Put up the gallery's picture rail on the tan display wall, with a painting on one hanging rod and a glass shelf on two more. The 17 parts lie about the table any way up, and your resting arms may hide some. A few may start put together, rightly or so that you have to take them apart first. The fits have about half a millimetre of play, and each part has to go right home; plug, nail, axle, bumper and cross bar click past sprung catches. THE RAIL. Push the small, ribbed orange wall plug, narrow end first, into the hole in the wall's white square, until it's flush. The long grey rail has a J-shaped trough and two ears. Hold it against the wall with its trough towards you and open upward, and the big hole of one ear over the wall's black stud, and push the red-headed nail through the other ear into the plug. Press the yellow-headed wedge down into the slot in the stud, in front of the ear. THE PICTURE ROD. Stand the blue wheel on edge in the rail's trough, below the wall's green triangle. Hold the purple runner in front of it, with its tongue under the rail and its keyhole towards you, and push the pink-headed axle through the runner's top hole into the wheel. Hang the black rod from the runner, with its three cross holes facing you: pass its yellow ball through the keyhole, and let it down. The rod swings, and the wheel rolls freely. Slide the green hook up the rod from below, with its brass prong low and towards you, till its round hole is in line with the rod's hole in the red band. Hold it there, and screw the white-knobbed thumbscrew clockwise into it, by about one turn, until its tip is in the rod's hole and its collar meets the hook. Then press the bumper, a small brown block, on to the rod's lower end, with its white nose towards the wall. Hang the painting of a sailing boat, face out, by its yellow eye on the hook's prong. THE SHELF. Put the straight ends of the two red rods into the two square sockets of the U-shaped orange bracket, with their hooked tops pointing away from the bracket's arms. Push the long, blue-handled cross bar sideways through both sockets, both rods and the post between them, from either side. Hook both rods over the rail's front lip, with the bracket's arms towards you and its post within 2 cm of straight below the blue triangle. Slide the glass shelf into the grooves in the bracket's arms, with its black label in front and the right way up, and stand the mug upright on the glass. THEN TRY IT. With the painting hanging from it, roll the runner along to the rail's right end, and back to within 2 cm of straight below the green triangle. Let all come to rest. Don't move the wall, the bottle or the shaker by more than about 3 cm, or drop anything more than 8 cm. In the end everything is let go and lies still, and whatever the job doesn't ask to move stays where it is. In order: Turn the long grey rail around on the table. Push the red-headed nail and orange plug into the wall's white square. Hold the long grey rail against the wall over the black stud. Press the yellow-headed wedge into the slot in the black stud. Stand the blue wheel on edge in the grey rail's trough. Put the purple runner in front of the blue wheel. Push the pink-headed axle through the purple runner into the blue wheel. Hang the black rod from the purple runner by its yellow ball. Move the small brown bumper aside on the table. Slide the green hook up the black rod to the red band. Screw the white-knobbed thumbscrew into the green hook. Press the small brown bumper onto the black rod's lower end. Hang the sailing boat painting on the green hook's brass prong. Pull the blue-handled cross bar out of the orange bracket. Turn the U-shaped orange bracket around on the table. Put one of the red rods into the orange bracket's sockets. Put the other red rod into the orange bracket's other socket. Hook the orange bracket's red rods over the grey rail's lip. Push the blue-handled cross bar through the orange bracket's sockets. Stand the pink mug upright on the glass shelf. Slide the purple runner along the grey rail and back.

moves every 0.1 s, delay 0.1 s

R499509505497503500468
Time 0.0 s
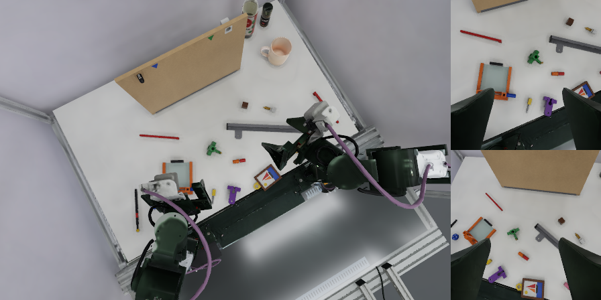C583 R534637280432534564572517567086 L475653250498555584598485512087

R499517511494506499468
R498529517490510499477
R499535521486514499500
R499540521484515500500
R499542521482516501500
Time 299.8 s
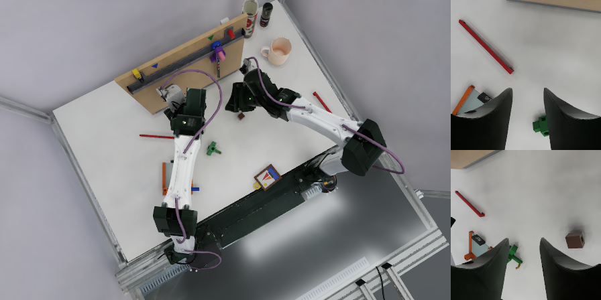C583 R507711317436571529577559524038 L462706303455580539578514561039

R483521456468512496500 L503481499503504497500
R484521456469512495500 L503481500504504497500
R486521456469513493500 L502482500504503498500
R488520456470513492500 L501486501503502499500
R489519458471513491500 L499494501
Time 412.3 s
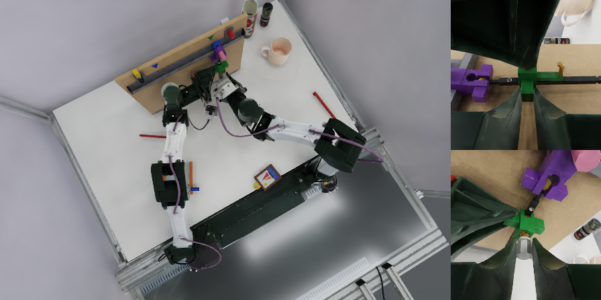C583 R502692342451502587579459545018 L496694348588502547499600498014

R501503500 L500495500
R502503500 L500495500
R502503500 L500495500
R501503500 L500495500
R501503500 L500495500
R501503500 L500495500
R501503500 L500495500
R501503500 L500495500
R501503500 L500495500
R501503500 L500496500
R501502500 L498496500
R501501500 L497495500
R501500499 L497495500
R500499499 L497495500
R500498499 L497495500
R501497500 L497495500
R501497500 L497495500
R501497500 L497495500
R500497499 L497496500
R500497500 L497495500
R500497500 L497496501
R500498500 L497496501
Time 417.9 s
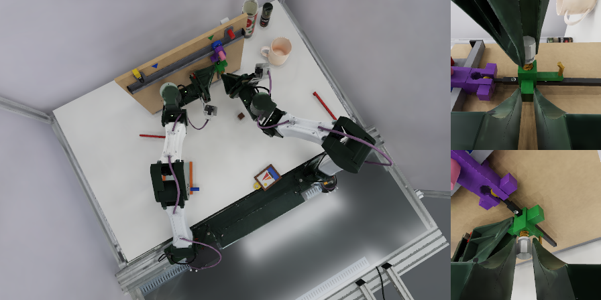C583 R504691343452500588567564537018 L496693348588501547499600500014

R504503505498501504490
R504503505
R504503505
R504503505
R504502504
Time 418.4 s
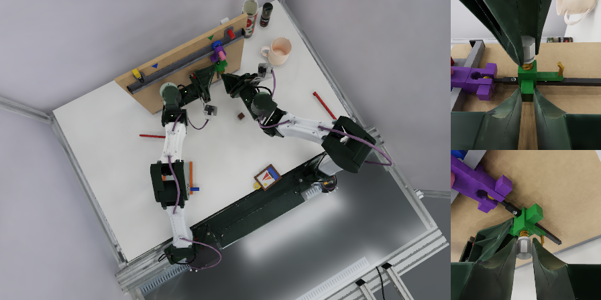C583 R504691343452501588563570534018 L496693348588501547499600500014

R504502504 L501501499
R504502504
R503502504
R503502504
R503502503
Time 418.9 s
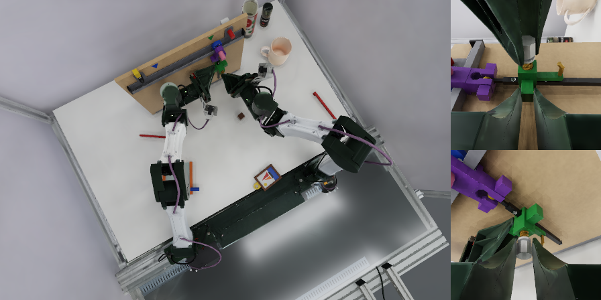C583 R504691343451500587562570535018 L496693348588501547499600500014

R503502503
R503502502
R503502502
R503502502
R502501502
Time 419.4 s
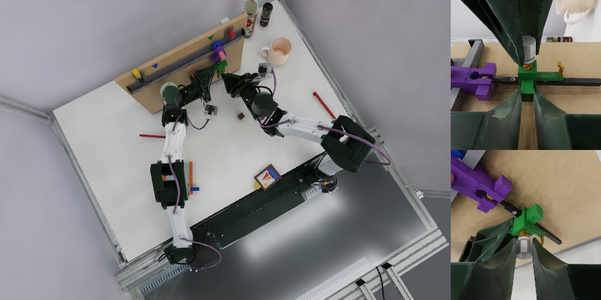C583 R504691343451500587562570535018 L496693348588501547499600499014

R502501502
R502501502
R502501502
R502501502
R502500502
R502500502
R502501502
R502500502
R502500502
R502501502496501507490
R502502503492501514490
R503503503488501521490
R503503503486501526490
R503504503485501528490
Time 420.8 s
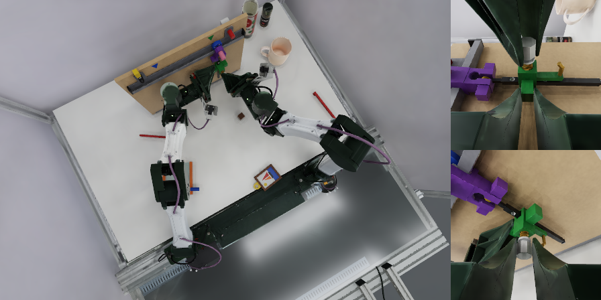C583 R504692344452500588554579529018 L496693348588501547499600499014

R502504503484500529490
R502505503484500529490
R502504503483500529490
R502504503483500529490
R502504503483500529490
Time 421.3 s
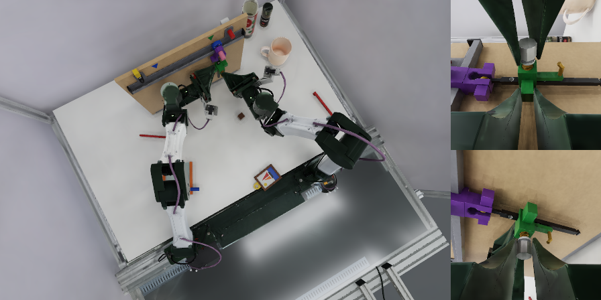C583 R504693344453500588530594516018 L496693348588501548499600499014

R502505502483499530490
R502505502483499530490
R501505501483499530490
R501505501483499529490
R501505501483499529490
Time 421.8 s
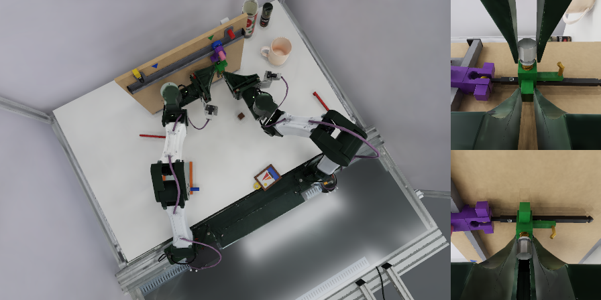C583 R504693344453500588499600499018 L496693348588501548499600499014

R500505501482499529490
R500505501486499523490
R501504501490499515490
R501503500493500509490
R501503500495500506490
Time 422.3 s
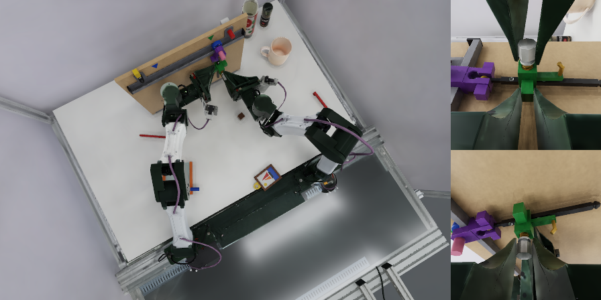C583 R504694344453501588475596486018 L495693348588501548499600499014

R501503500496500505490
R501503501496500504490
R501503501496500504490
R501503501496500504490
R501503500496500504490
R501503500496500503490
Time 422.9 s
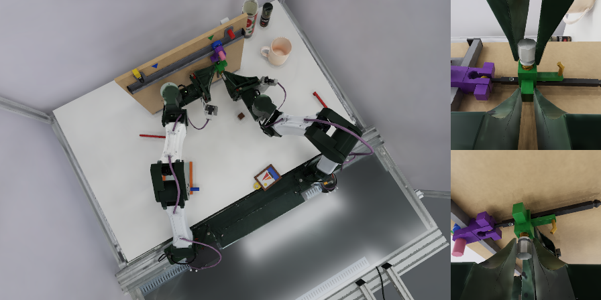C583 R504694344453501588474595485018 L495693348588501548499600499014

R501503501496500503490
R501503501497500503490
R501503500497500503490
R501503500497500503517
R501503500497500502517
R501503500497500502516
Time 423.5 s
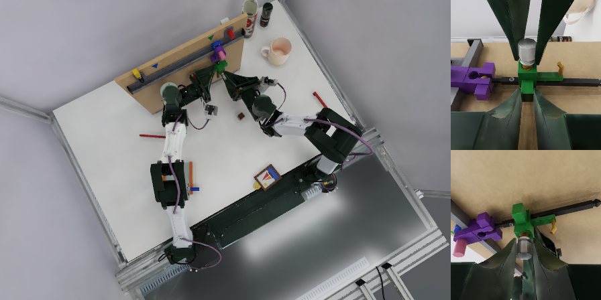C583 R507698347458505591475595483032 L496691347590500545499600502014

R490490491500494505500 L500507505497497499490
R479476483504490509500 L501516508494495499490
R478474482505489508500 L501518509494495499490
R481475485505490508500 L501518508494496499490
R487475491509492499500 L501517507494496499490
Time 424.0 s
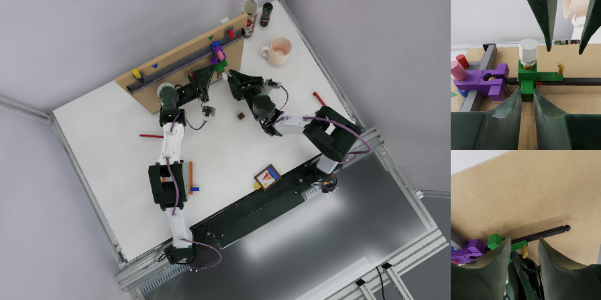C583 R507701346458508591475595480033 L495688346590499544499600505014

R493477497513495491500 L500517506494497499490
R496479499516497483500 L501517505494498499490
R498480500518498478500 L502516503495499499490
R498481501519498475500 L502514502496500500490
R498483501519498473500 L501513501496501500490
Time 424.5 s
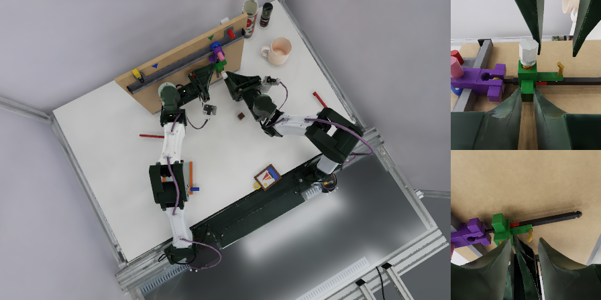C583 R505697345454503589490599491033 L495690348588500547499600502014

R497487501519498472500 L500509500
R495487500519498471500 L500506500
R493485499519497472500 L500504500
R492483498519496471500
R491484496519495471500
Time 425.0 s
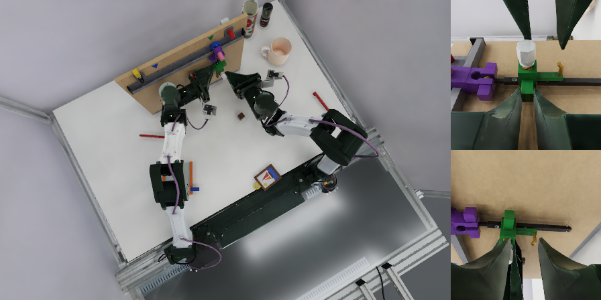C583 R507697346456503590519598506033 L495692348588501548499600499014

R489484495519494471500
R488486494519494471500
R487487493518494471500
R485489492518493470500 L502500500
R484490490517493470500 L502500500
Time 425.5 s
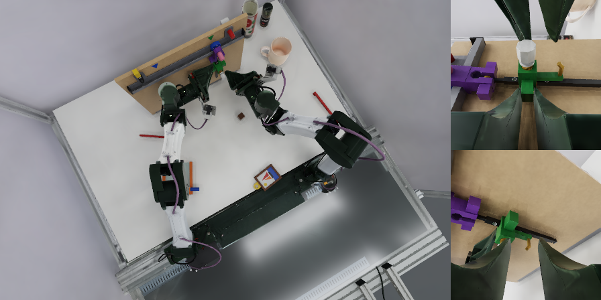C583 R508696347457501590552582524033 L494692348588501547499600500014

R483491489517493470500 L502500500
R483492488517492470500 L502500500
R483492488516492470500 L502500500
R482493488516492470500 L502500500
R482492488516492470500 L502500500
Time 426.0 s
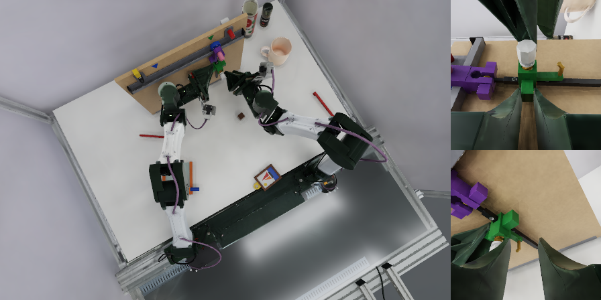C583 R507696346456502590575555536033 L494692348588501547499600499014

R485488491517493471500
R487485493518494473500
R487485493518494473500
R486485493518494473500 L502500499
R485486492518494473500
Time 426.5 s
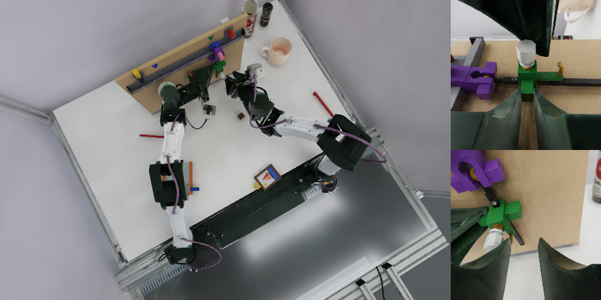C583 R507696346455503590588521543033 L494692348588501547499600499014

R484488492517494472500
R483489491517493472500
R482491491517493472500
R481493490516492472500
R480495490516492472500
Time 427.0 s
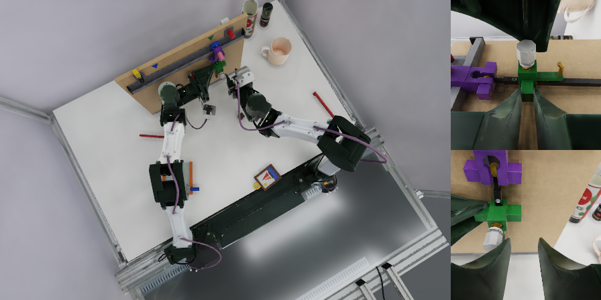C583 R508694346457501590589485543033 L494692348588501547499600499014

R479498490516492471500
R479500490511492478500
R479502490507492485500
R479503490504492492500
R479504490502492495500
